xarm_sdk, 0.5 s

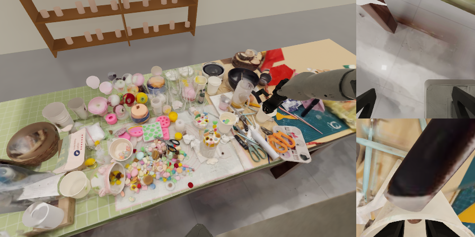R 328 -816 72, 9 -1 -100, -8 -100 0, 23. L 327 330 21, 43 0 -90, 0 -100 0, 89. Base. Head -40 54. Camera 182 5 861, 44 -40 -80, -65 -76 2
right.set_servo_cartesian([328.0, -815.9, 72.0, 179.8, -5.0, -4.6])
right.set_gripper_position(220)
left.set_servo_cartesian([327.2, 329.8, 20.9, -180.0, -25.2, -0.1])
left.set_gripper_position(840)
base.move(0.0, 0.0, 0.0)
head.move(-39.9, 53.6)

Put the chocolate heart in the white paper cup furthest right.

right.set_servo_cartesian([328.1, -815.9, 72.0, 179.8, -5.1, -4.6])
right.set_gripper_position(362)
left.set_servo_cartesian([327.2, 329.7, 20.9, -180.1, -25.1, -0.1])
base.move(-0.3, -0.1, 0.0)
